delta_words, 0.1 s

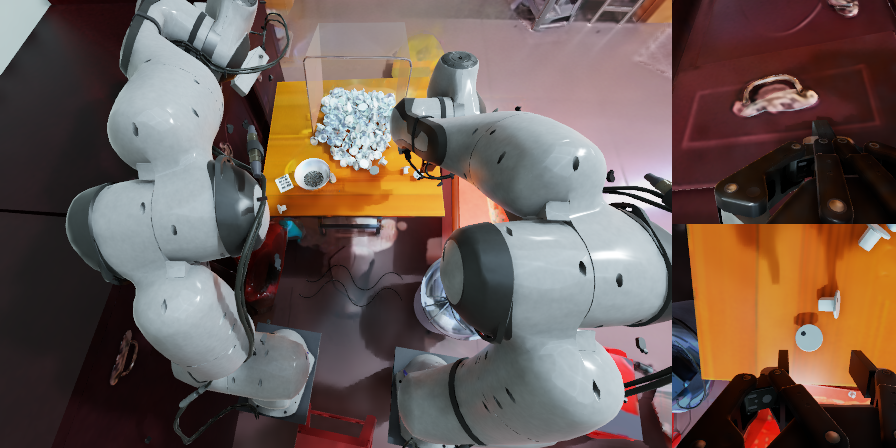R 210 756 507, 0 100 0, -1 0 100, 58. L -402 575 669, -60 77 22, -35 -1 -94, 1. Camera 845, -6 92 38, 100 7 0

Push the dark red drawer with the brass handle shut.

R down 13 tipaway 0 open 1 L right 10 up 1 near 6 tipaway 0 close 1
